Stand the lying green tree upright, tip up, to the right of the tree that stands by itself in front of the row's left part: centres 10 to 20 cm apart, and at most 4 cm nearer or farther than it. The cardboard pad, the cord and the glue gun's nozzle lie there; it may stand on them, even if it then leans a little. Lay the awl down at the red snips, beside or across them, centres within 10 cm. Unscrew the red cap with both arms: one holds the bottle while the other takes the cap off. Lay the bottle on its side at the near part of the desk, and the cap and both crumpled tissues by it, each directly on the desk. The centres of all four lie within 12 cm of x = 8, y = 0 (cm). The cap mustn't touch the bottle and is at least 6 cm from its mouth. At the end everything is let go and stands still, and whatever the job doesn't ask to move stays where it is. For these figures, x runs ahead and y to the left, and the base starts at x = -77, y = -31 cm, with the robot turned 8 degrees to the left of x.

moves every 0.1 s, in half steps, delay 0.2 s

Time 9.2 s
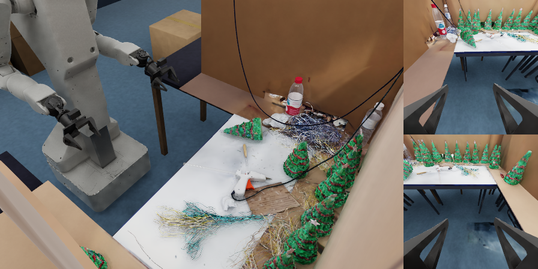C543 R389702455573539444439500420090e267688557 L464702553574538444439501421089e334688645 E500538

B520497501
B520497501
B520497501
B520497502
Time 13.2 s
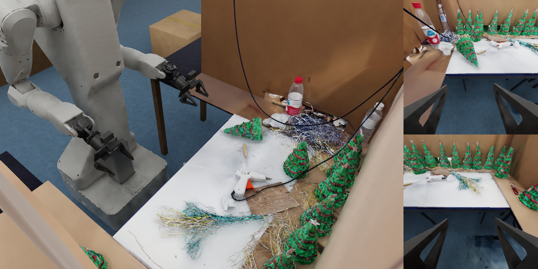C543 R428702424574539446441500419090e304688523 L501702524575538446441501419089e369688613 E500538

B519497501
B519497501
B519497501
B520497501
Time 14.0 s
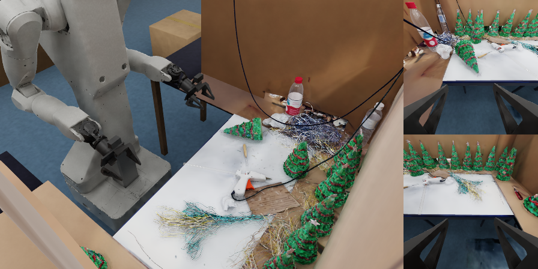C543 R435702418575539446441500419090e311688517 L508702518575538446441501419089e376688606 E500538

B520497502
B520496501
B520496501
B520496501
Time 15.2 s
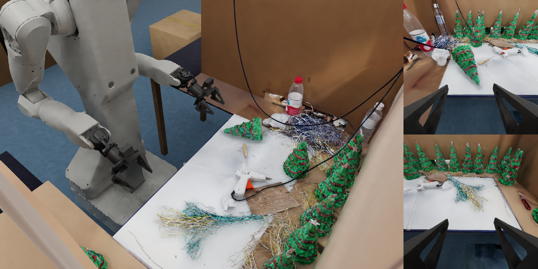C543 R447702409575539446442500419090e322688507 L519702509575538446442501419089e386688597 E500538

B510498501
B505498500
hold
hold
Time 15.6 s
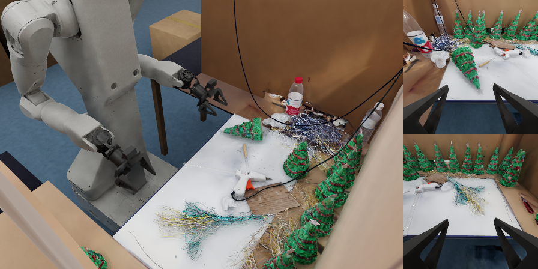C543 R450702407575539447442500418090e325688505 L522702507576538447442501419089e389688594 E500538

hold
L510508493504494505500
L520516483505486511500
L542526462510472520500
L555534443510462527500e548538362
L551526444508468524500e553532383
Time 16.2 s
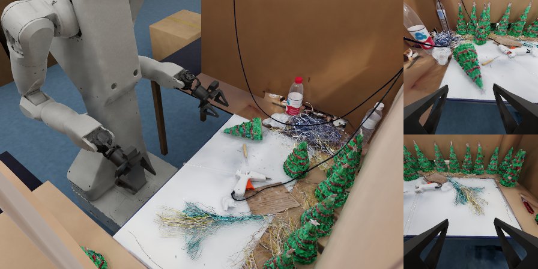C543 R450702407575539447442500418090e325688504 L525707506577546456450502413089e392691586 E500538

L542516452506476518500e550522412
L524504475503488508500
L507500490
L497506500
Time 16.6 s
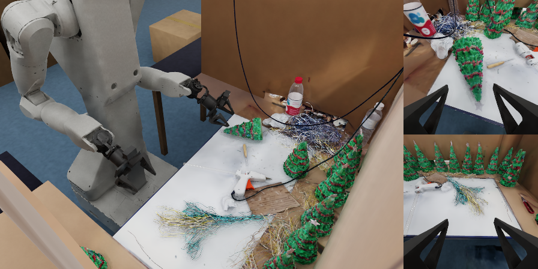C543 R450702407575539447442500418090e325688504 L534709498578557472466501406089e398695570 E500538

L496506501
L497504500
L497504500
hold
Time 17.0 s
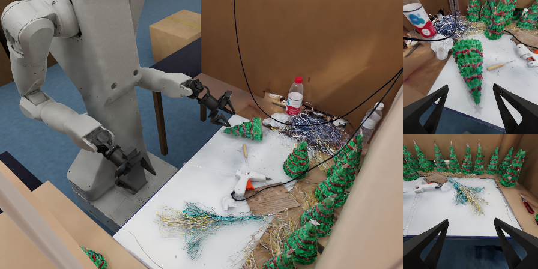C543 R450702407575539447442500418090e325688504 L533710498577557473466501406089e399695569 E500538

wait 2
L509510496
L519518492
L537532483e553512516
L554534476e574514518
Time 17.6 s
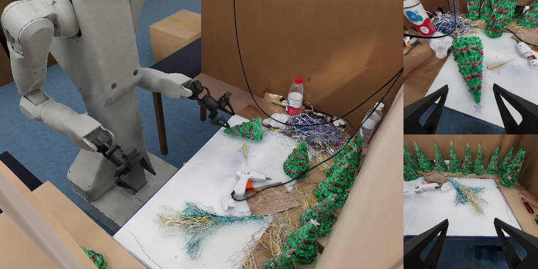C543 R450702407575539447442500418090e325688504 L533713498576559473466501406089e401696569 E500538

L559532482
L552524487502502496500
L537516486
L532512489
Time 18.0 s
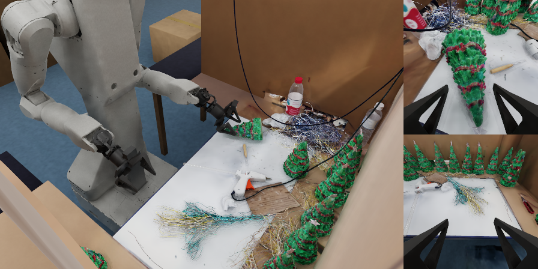C543 R450702407575539447442500418090e325688504 L542721494577558473466501406089e410697570 E500538

L520502493498500497495e529504513
L512496496499500498495e522502516
L508494501500502497491
L507494503500500497491
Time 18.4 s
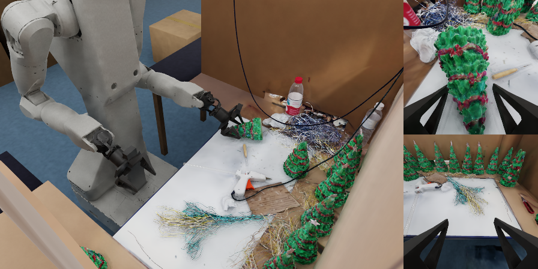C543 R450702407575539447442500418090e325688504 L545723492576558472466500406084e414698569 E500538

L506496501500500497491
L504496499499500498491
L503496498500500500491
L502496499500500500491
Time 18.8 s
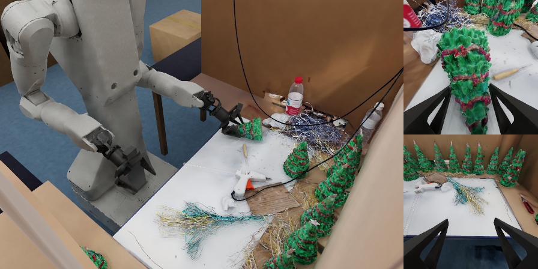C543 R450702407575539447442500418090e325688504 L546723493577558472466500406070e415698571 E500538

L502498499500500500491
L503498500499500498495
L502498499499500498495
L502498499500500500495
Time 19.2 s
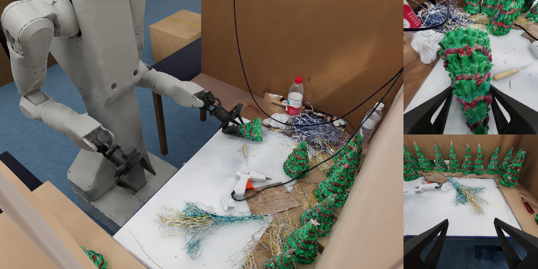C543 R450702407575539447442500418090e325688504 L546723492577558472466500406067e416698571 E500538

L501500502500500500506
hold
hold
hold
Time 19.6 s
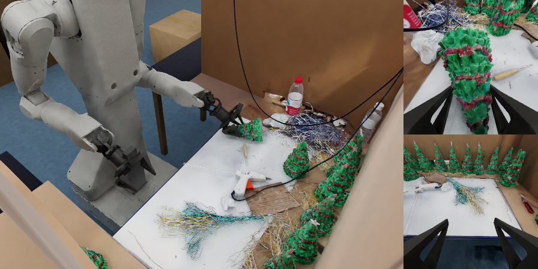C543 R450702407575539447442500418090e325688504 L546723492577558472466500406067e416698571 E500538

hold
L502480499
L503460498
L508440484505514486500
L519430472509526471500e562498569
L527442466517540456500e594490610
L530456473519542452500e598484609
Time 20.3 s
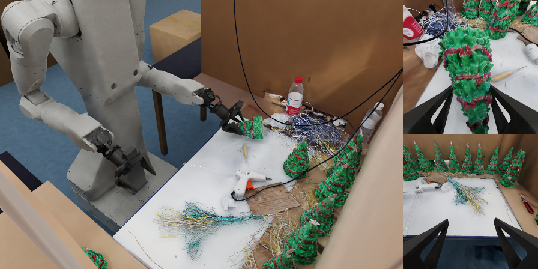C543 R450702407575539447442500418090e325688504 L546715489578554467458505409067e420698576 E500538

L525470477517536458500e583482588
L523472474518540457500e588476582
L519478479514530468500
L525472480514530465500
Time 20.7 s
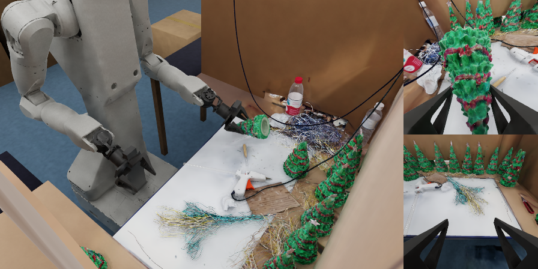C543 R450702407575539447442500418090e325688504 L549710484580538453442526423067e434695590 E500538

L521476485512522472500
L519472472516532464500
L525468467519540454500
L528464450527548449500
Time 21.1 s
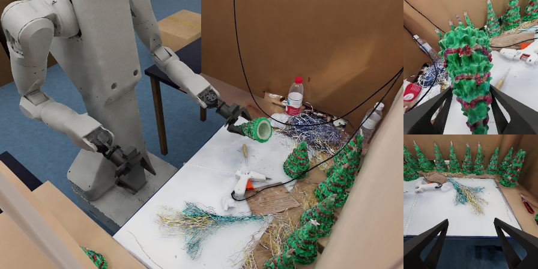C543 R450702407575539447442500418090e325688504 L552707479576527441436545438067e448690600 E500538

L540460449531542448500
L547454442532534452500
L536460457519518472500
L531462453519514474500
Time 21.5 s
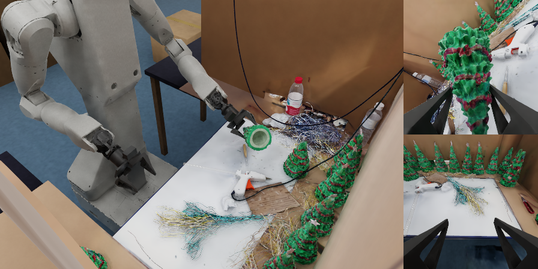C543 R450702407575539447442500418090e325688504 L555704469561521424440575473067e465684603 E500538

L513480463515512479500
L515484449524512478500
L525474460518504480500
L531466443522506476500
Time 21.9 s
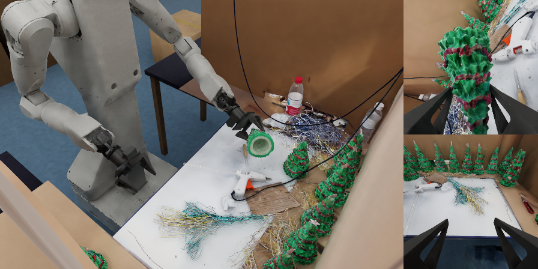C543 R450702407575539447442500418090e325688504 L557702460556524421449585489067e476679599 E500538

L527464451516506478500
L523470439524504478500
L519474444523502481500
L520470429525502480500
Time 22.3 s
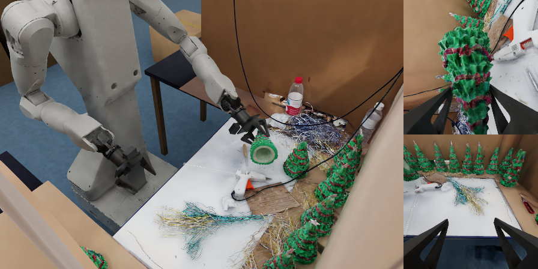C543 R450702407575539447442500418090e325688504 L561700452557530423461592508067e485676592 E500538

L519466434520502480500
L523466426524498478500
L523466432522496479500
L522468420525496480500
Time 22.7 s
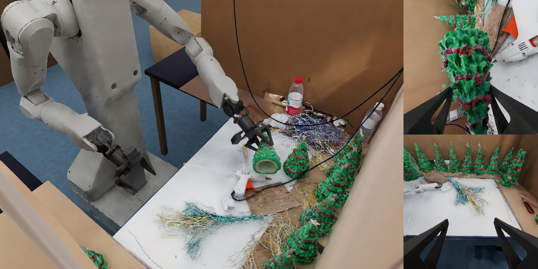C543 R450702407575539447442500418090e325688504 L564699441560538429473592527067e492673581 E500538

L516468427523496481500
L522464420526494479500
L520462429522496479500
L520462419526496479500
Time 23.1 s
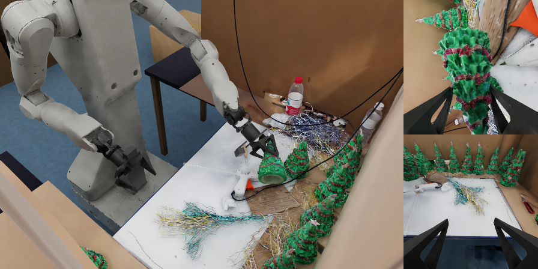C543 R450702407575539447442500418090e325688504 L566699430566545440482587546067e499668566 E500538

L516466430525496480500
L517468428532498479500
L512468445526500484500
L517466438532502482500
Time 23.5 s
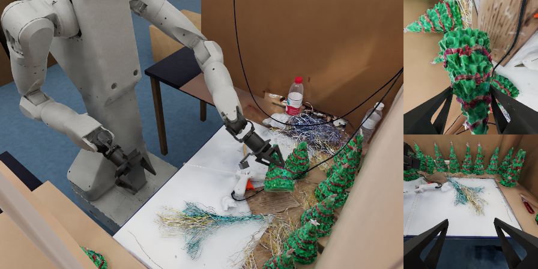C543 R450702407575539447442500418090e325688504 L569698419573550452491576565067e504662550 E500538

L512470452524502485500
L514474458538504485500
L510476459553508484500
L509484479565510488491e507444421
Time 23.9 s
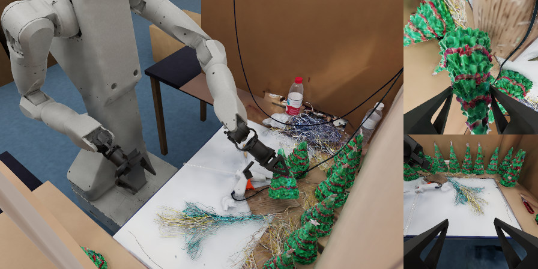C543 R450702407575539447442500418090e325688504 L572696411577552463499559581063e507653536 E500538

L504486495567514494495e504452440
L500500500500500500491
L500500500500500500491
L495520514513502501491
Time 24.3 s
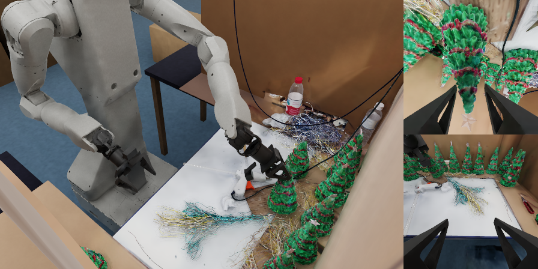C543 R450702407575539447442500418090e325688504 L573691407578557476507531595054e508646526 E500538

L497518512516500501491
L498498494498500501491
L496498495498500501495
L496500495498500501495
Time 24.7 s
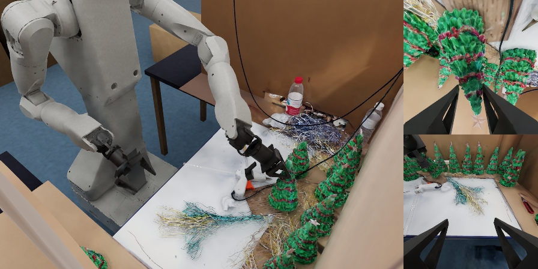C543 R450702407575539447442500418090e325688504 L573694410578559479507525597046e508646527 E500538

L496498495498500501495
L496500495498500501515
L496500495500500500515
L500504497492498503512
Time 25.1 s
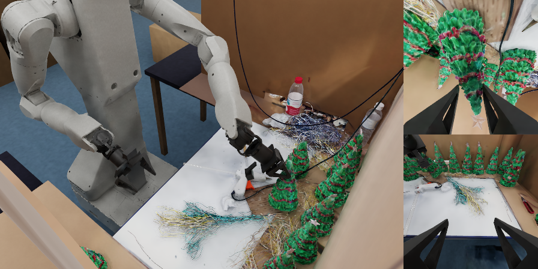C543 R450702407575539447442500418090e325688504 L573694410578559478507525596048e508646527 E500538

L507508500483494507500
L512512503480492510500
L510522507483492510500
L511526512483492510500
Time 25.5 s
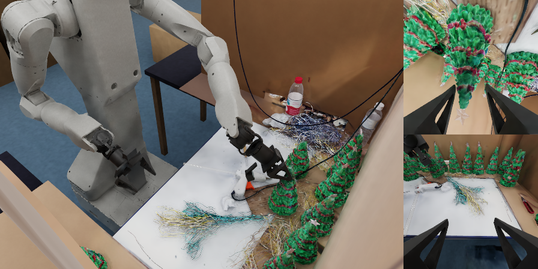C543 R450702407575539447442500418090e325688504 L573693407576560473505536593059e507647526 E500538

L512526513483490510500
L511522515492494506495
L508518514500496503495
L505514514501498502490
